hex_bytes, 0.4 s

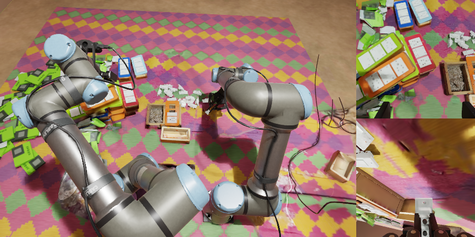R 199 976 697, -62 63 -46, 74 29 -61, 12. L -297 631 593, 4 88 48, 100 -1 -6, 88. Camera 1062, 2 84 55, 100 -2 0

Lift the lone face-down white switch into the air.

4DA96C8C088D45E7C1FEF800800800800800800000
